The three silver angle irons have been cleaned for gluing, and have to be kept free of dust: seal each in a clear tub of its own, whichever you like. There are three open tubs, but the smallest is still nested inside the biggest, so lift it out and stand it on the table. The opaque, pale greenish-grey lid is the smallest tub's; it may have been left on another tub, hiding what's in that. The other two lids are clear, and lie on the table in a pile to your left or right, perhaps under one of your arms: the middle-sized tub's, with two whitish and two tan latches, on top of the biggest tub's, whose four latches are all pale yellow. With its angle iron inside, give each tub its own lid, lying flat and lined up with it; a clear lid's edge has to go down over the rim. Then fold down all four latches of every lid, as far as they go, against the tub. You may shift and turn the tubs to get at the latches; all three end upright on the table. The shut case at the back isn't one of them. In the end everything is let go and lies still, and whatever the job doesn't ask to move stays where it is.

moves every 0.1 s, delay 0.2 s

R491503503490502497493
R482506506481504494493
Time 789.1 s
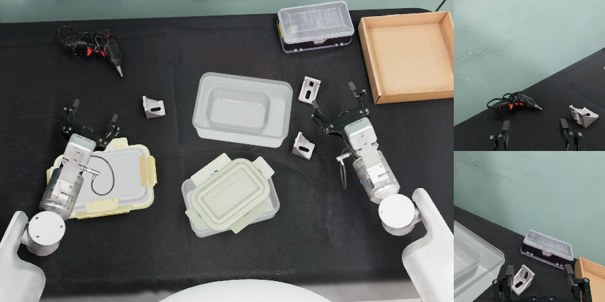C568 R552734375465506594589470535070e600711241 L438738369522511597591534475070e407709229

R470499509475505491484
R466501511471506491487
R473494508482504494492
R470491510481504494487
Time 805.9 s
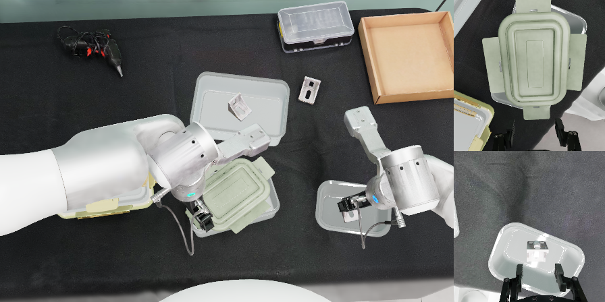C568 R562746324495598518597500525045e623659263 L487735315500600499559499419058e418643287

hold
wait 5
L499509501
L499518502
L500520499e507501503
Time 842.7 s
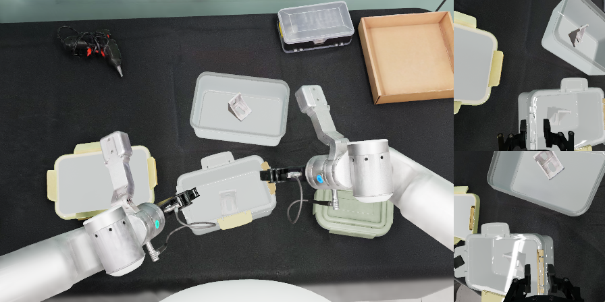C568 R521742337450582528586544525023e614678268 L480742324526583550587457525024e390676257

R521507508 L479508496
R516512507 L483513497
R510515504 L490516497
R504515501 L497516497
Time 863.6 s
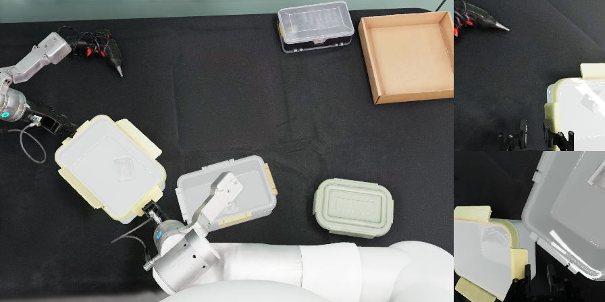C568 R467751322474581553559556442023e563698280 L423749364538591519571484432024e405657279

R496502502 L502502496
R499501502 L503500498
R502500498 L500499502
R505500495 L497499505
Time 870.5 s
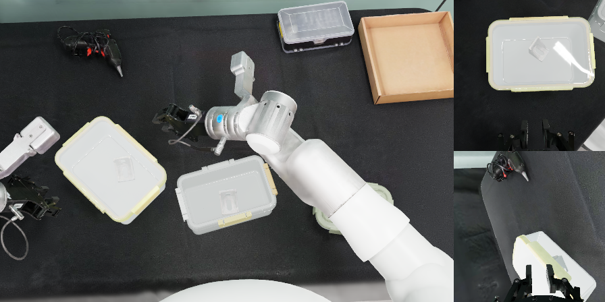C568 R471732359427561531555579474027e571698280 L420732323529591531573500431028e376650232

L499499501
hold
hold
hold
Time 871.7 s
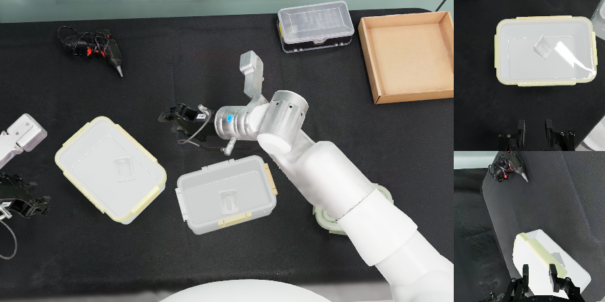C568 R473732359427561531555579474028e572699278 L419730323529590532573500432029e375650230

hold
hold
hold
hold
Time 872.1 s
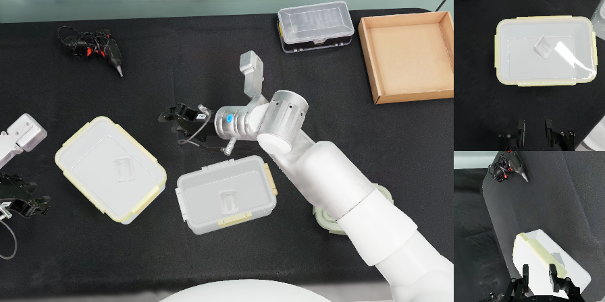C568 R473732359427561531555579474028e572699278 L419730323529590532573500432029e375650230

done
